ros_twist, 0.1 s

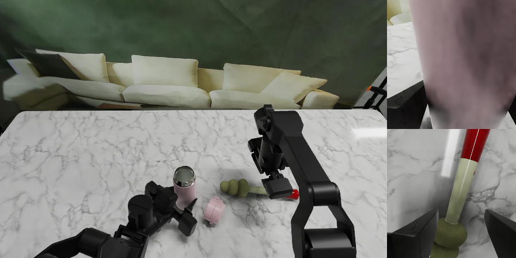R 446 -228 97, 1 -11 -99, -99 -15 0, 46. L 420 11 46, 72 -64 -26, -66 -75 0, 61. Camera 83 -12 707, 68 0 -73, 0 -100 0

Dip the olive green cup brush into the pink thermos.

right_twist: {linear: {x: -0.001, y: -0.040, z: -0.031}, angular: {x: -0.13, y: 0.00, z: -0.55}}
right_gripper: {position: 0.046}
left_twist: {linear: {x: 0.000, y: 0.000, z: 0.000}, angular: {x: 0.00, y: 0.00, z: 0.00}}
left_gripper: {position: 0.046}
